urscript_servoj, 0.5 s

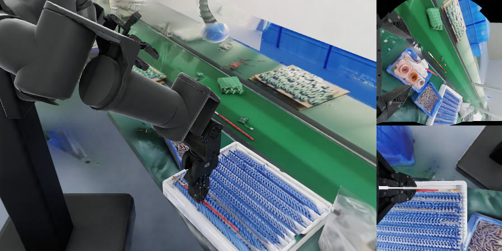R joints -111 -51 140 -101 -9 4 51, 439 -262 95, 0 1 -100, 77 64 0, 6. L joints 55 7 46 -159 23 47 -35, 264 332 203, 78 -22 -58, -26 -96 1, 108. Camera 415 -842 736, -1 82 -58, 100 2 1
servoj([-1.9327, -0.8825, 2.4429, -1.7710, -0.1557, 0.0726, 0.8977]) # right
rq_move(241) # right
servoj([0.9681, 0.1261, 0.7988, -2.7821, 0.4021, 0.8276, -0.6179]) # left
rq_move(0) # left

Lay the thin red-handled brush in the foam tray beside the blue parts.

servoj([-1.9145, -0.8751, 2.4465, -1.7399, -0.1453, 0.0453, 0.8873]) # right
rq_move(255) # right
